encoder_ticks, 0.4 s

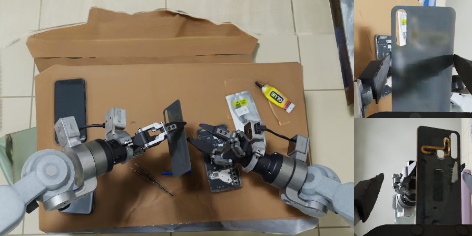R joints -35 36 -42 87 131 -21 -52, 433 -64 166, 48 85 23, 1 25 -97, 92. L joints 8 -34 50 -108 -137 14 -10, 449 -25 148, 32 -82 -48, 1 -50 87, 73. Camera 118 16 1211, 32 -4 -95, -14 -99 0
1655,2452,1565,3036,3536,1811,1452,92,2141,1657,2615,818,484,2213,1930,73

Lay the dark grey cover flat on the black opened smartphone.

1711,2409,1570,2964,3465,1747,1441,92,2099,1594,2633,787,486,2160,1754,66
